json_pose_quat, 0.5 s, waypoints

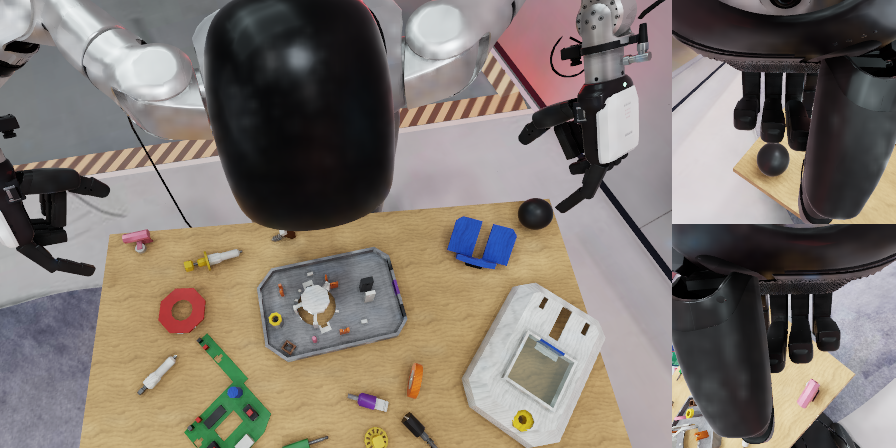R 4 -337 313, -2 79 -61, 80 -35 -48, 106, tips 13 50 185, -9 218 187, -14 78 131, -32 80 122, -51 87 115. L -5 372 316, 1 -66 -75, -94 -26 21, 105, tips -41 -54 175, -68 -221 172, -50 -79 119, -66 -79 108, -83 -84 96. Camera 295 -6 895, -39 5 -92, 13 99 0
{"right": {"position": [0.004, -0.337, 0.313], "rotation": [0.399, -0.799, -0.408, -0.192], "gripper": 0.106, "thumb": [0.013, 0.050, 0.185], "index": [-0.009, 0.218, 0.187], "middle": [-0.014, 0.078, 0.131], "ring": [-0.032, 0.080, 0.122], "little": [-0.051, 0.087, 0.115]}, "left": {"position": [-0.005, 0.372, 0.316], "rotation": [0.286, 0.764, -0.539, 0.209], "gripper": 0.105, "thumb": [-0.041, -0.054, 0.175], "index": [-0.068, -0.221, 0.172], "middle": [-0.050, -0.079, 0.119], "ring": [-0.066, -0.079, 0.108], "little": [-0.083, -0.084, 0.096]}}

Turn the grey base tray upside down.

{"right": {"position": [0.073, -0.315, 0.341], "rotation": [0.323, -0.699, -0.599, -0.220]}, "left": {"position": [0.070, 0.328, 0.345], "rotation": [0.232, 0.638, -0.712, 0.178]}}
